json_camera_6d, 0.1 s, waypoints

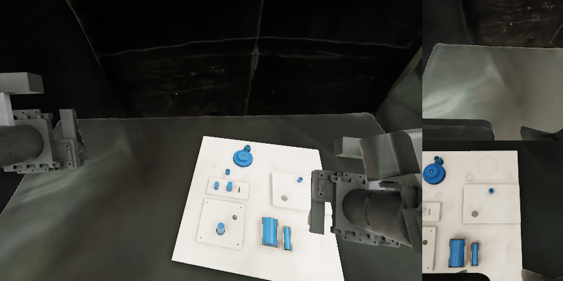R 228 161 377, 10 19 98, 99 11 -12, 74. L -290 35 405, -4 -13 99, 100 -5 4, 74. Camera 546, -2 -63 -78
{"right": {"position": [0.228, 0.161, 0.377], "rotation": [0.134, -0.975, 0.177, 0.986, 0.113, -0.121], "gripper": 0.074}, "left": {"position": [-0.290, 0.035, 0.405], "rotation": [-0.043, -0.990, -0.135, 0.998, -0.049, 0.038], "gripper": 0.074}}

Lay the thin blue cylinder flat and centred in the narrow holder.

{"done": true}
